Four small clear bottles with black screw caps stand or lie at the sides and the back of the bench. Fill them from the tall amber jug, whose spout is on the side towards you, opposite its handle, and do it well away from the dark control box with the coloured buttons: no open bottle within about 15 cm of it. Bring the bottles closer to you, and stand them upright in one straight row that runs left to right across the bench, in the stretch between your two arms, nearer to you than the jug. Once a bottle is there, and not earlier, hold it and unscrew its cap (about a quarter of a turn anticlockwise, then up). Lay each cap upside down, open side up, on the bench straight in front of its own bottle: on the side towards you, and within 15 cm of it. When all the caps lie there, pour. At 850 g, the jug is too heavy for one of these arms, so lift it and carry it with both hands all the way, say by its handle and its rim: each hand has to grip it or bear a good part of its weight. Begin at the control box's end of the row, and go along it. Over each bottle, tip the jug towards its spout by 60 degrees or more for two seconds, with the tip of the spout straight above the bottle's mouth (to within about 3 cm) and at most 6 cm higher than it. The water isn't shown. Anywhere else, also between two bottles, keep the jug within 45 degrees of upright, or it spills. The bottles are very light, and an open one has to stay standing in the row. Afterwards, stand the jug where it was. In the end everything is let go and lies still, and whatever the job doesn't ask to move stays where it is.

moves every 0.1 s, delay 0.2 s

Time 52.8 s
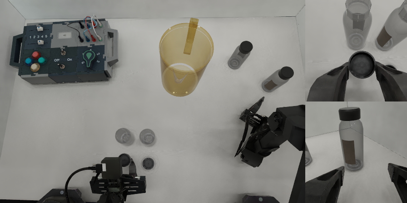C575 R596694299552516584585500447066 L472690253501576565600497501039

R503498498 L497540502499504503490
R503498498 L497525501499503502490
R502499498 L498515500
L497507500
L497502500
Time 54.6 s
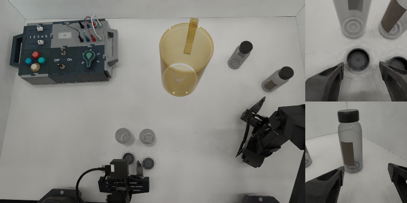C575 R597694299552515584585501447066 L473701250502576565600499499055

L491497499
L493498500
L494499500
L494499500
L495499500
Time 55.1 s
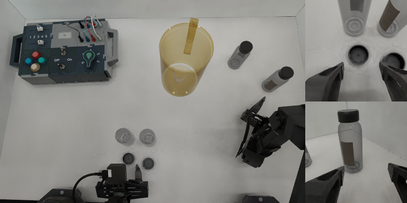C575 R597694299552515584585501447066 L473698248501576565600498500055

L497500500
hold
hold
hold
R499502508
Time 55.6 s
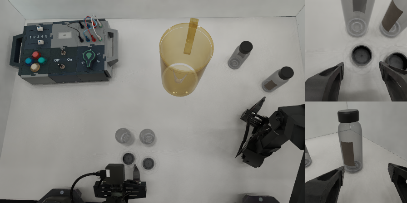C575 R597694299552515584585501447066 L471698248501576565600499499055

R500504514
R500508527
R501510536
R506510540
R510509541
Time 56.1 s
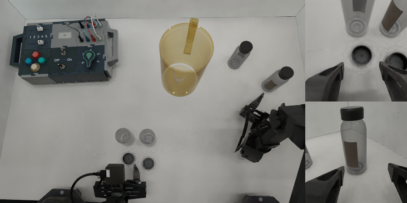C575 R597696304552516584585501447066 L471698248501576565600499499055

R514507536
R515505533
R511503524
R507501517
R502499511
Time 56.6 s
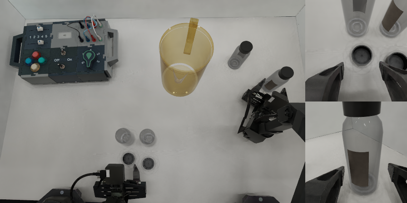C575 R602700318553516583584501446066 L471698248501576565600499499055

R500497508
R500498505
R500497505
R500497505
R500497505
R500498504
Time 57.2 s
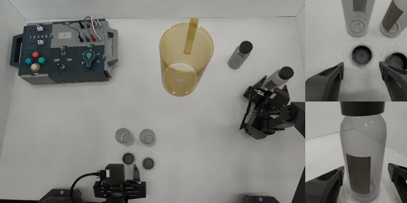C575 R603700321553516583584501446066 L471698248501576565600499499055

R500499503
hold
hold
hold
hold
